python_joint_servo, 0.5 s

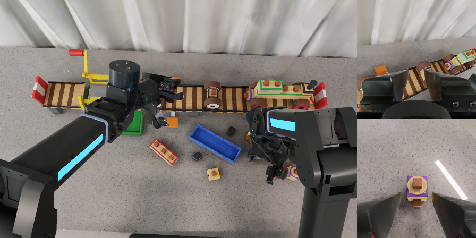R joints 5 136 69 -51 34 -47, 266 -328 48, -35 -59 -73, -87 50 1, 45. L joints -19 114 68 10 23 168, 477 19 222, 57 -61 -55, -45 -79 41, 28. Camera 150 3 845, 33 1 -94, -1 -100 -1
right.servo_j([0.081, 2.381, 1.210, -0.893, 0.588, -0.817])
right.gripper.move(0.045)
left.servo_j([-0.323, 1.996, 1.188, 0.170, 0.406, 2.932])
left.gripper.move(0.028)

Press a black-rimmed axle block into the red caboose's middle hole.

right.servo_j([0.091, 2.367, 1.220, -0.920, 0.584, -0.798])
right.gripper.move(0.046)
left.servo_j([-0.368, 2.033, 1.376, -0.203, 0.047, 2.870])
left.gripper.move(0.027)
